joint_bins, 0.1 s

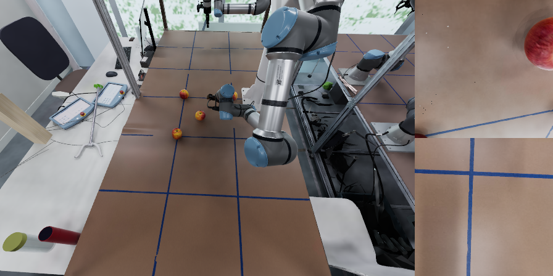R joints 90 -97 97 -91 131 -2, 430 -844 209, -3 -5 -100, 3 -100 5, 88. L joints -24 -99 -106 -149 -102 -170, 339 156 128, 18 -59 -78, 98 1 22, 87. Camera 370 1104 1006, 2 -57 -82, -100 -3 0

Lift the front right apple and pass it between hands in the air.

128 128 128 128 128 128 255 124 130 133 119 129 125 254
